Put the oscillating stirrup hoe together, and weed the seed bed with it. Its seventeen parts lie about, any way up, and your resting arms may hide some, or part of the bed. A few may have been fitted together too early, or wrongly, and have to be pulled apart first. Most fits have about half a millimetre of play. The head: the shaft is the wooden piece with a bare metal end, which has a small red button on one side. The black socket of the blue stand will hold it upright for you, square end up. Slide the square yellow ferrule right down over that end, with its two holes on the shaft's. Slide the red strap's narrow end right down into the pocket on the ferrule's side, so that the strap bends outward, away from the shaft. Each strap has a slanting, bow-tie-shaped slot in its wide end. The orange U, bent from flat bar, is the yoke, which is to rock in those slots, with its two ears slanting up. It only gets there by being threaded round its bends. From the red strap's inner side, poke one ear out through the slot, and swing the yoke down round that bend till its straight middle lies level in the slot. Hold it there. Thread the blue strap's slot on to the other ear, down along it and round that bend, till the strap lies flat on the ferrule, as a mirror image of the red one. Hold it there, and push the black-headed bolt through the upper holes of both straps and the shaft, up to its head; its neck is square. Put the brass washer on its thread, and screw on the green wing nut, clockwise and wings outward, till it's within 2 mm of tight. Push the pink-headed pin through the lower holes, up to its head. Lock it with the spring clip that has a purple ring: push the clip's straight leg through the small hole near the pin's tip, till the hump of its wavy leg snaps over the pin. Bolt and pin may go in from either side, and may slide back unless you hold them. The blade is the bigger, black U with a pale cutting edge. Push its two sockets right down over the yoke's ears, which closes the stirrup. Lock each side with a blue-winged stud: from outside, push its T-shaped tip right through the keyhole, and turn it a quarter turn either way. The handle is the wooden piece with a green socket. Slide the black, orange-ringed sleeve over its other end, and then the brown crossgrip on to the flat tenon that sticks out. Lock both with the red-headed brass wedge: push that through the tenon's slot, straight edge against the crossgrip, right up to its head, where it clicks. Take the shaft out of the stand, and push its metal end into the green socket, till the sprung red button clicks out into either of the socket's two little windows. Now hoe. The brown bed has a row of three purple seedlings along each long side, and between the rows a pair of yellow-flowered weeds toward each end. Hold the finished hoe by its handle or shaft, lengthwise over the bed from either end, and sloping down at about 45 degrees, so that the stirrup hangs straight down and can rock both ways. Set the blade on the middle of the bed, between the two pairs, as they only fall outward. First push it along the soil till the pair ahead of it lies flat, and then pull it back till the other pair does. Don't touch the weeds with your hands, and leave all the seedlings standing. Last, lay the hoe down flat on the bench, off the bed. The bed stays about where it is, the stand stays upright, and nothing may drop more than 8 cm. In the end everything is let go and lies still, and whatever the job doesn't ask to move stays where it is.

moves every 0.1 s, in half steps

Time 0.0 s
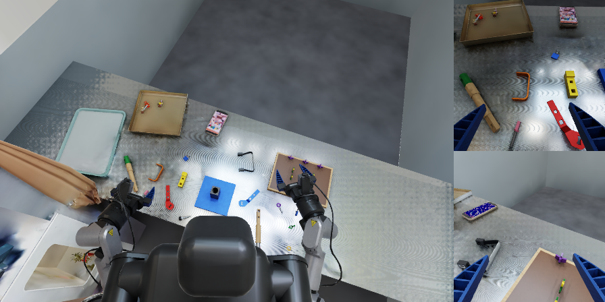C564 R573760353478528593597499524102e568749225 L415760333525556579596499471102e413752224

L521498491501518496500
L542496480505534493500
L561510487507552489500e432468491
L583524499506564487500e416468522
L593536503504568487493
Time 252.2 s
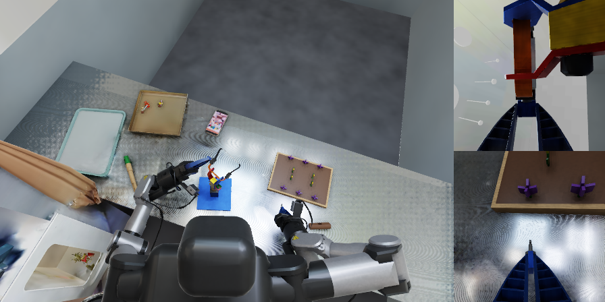C564 R566791314492575566596524485006e613686255 L487735354586459529531589534021e413749272

R399478528482470547496
R401458528488472546496
R411444527494476543496
R420438521498478541496
R447450513500484528496
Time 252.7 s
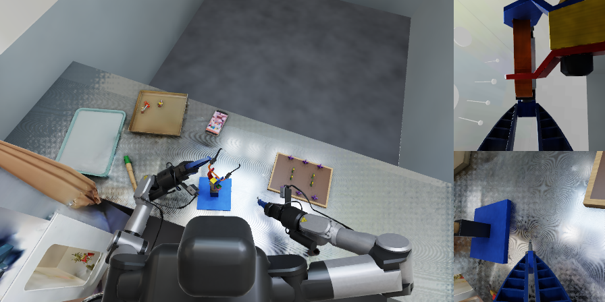C564 R541778320448567552580560503006e613680254 L487735354586459529531589534021e413749272

R469466506499490518496
R470464504499490518496
R468460504501490520496
R459436508502488528496
R447414509503482536496
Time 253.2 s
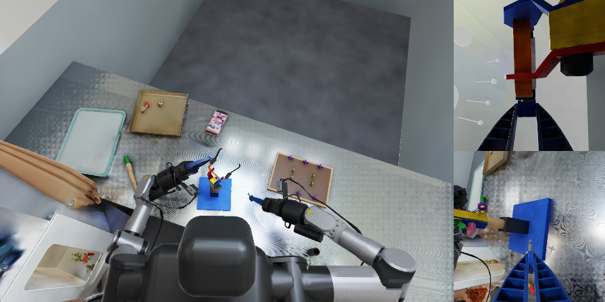C564 R530764321428553544564576512006e614688246 L487735354586459529531589534021e413749272

R451400513509482537496
R455396510511482537496
R457394508511480539496
R457392510513480539496
R459434524510488525496
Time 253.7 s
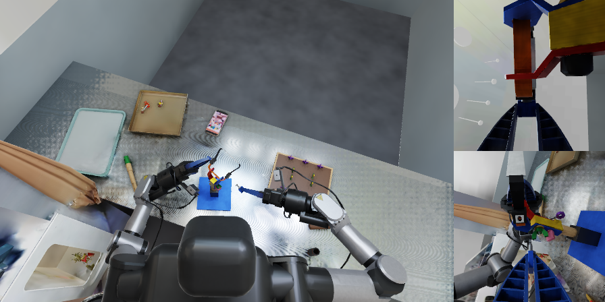C564 R517738323408522533532590529006e613701245 L487735354586459529531589534021e413749272

R459476536506494513496
R475496522503496506496
R491498507
hold
hold
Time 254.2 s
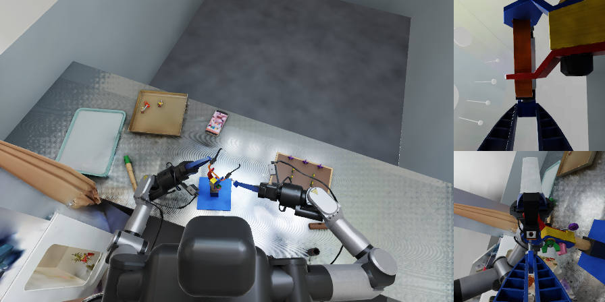C564 R513736327407518531527591532006e611706250 L487735354586459529531589534021e413749272

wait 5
R496500503500502500496
R491500507502502498496
R489500508504502497496
R491500505
R494500503
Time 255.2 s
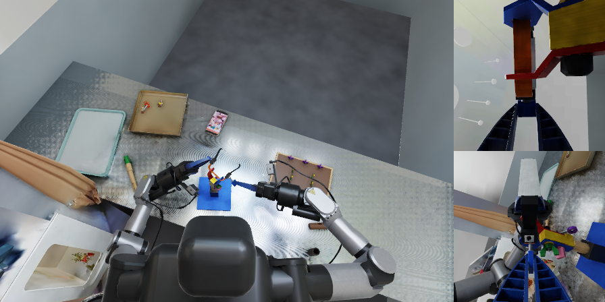C564 R511736328407518533529590532006e611707251 L487735354586459529531589534021e413749272

hold
hold
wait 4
R498500502
R495500505498502502496
R495498505
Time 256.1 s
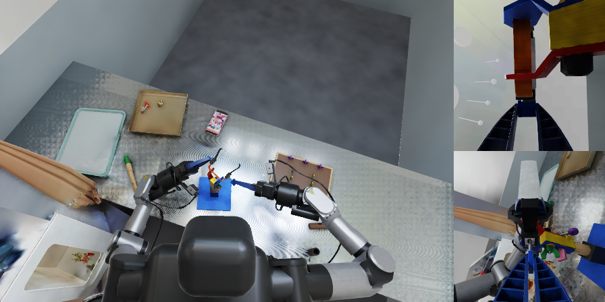C564 R511736329407518533529590532006e610707252 L487735354586459529531589534021e413749272

R495498505
R493498507
R493500507498500502496
R497500505
hold
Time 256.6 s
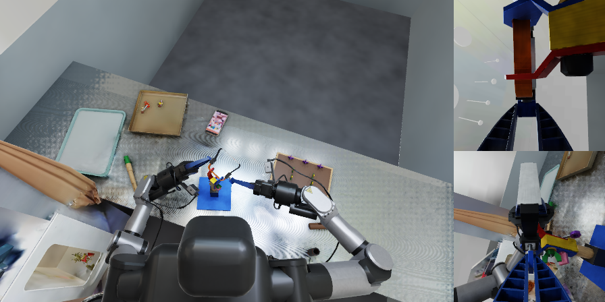C564 R509736330407517533528591531006e610708253 L487735354586459529531589534021e413749272

hold
hold
R496500503
R493500505
R493500507
R493500509
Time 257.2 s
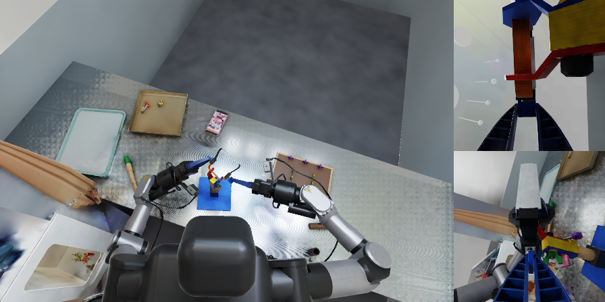C564 R508736331407517533527591530006e609709254 L487735354586459529531589534021e413749272

R495500507
hold
hold
hold
R500500500487500510496
R500500498477502521496
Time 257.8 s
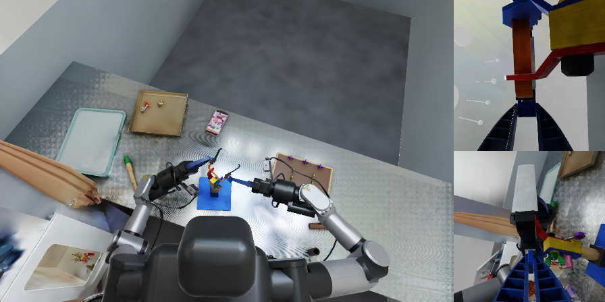C564 R507736332406514532523594525006e608711255 L487735354586459529531589534021e413749272

R500500500465500535496
R500502500454498547496
R500504502447498554496
R500502500444500558496
R500504500442500561496e451576481
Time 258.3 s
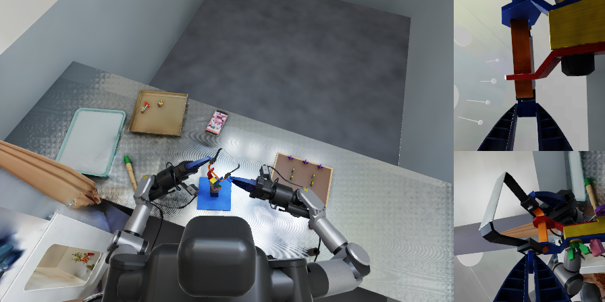C564 R507735331406484531477595479006e600726254 L487735354586459529531589534021e413749272

R500504500442498561496e448572475
R500504500444500560496
R500504500442500561496
R500504498449498554496
R499502496456498547496
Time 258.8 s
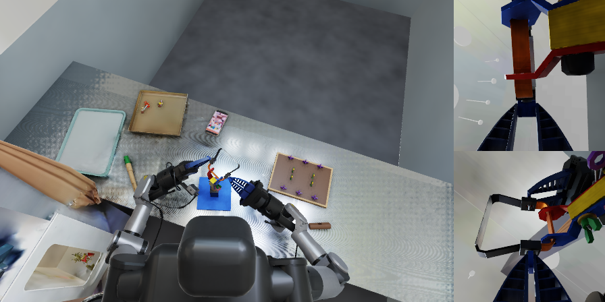C564 R507735332422456546437550440006e589739248 L487735354586459529531589534021e413749272

R500502498475500524496
R497502496495500505496
hold
hold
R502500500500500500514 L500500500500502500514
R502500500500500500512 L500500500500502500512
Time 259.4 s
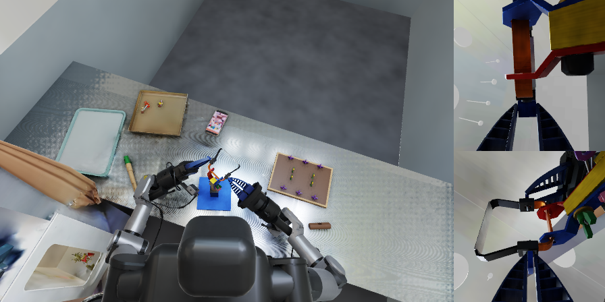C564 R507735331425455549434541437012e587741245 L487735354587459528531589534027e413749272

R500500500500500500508 L498500500500500500509
L496502503
L496502503
L496500503
L497502505
R502502500 L497502505
L496502503
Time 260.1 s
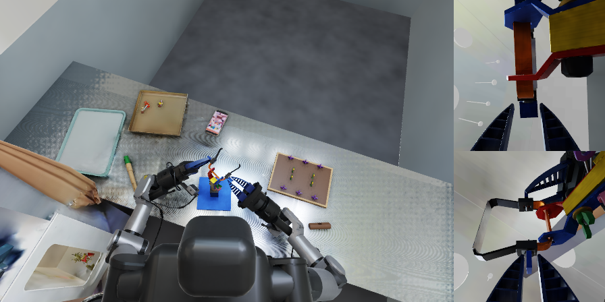C564 R507736332425455549434541437016e587741245 L487735354587459528531589534032e413749272

L496500503
R503500495 L492502501
R507504493 L488504502
R518512487 L475512497
R528518484 L465516495
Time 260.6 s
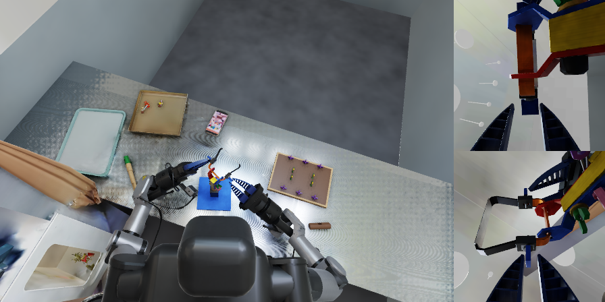C564 R509737330425454548434541437016e588741244 L485736352587458527532588534032e412749272

R530520484 L461518495
R528520484 L463516495
R517512490 L476510499
R508504497 L488506504
L494500503
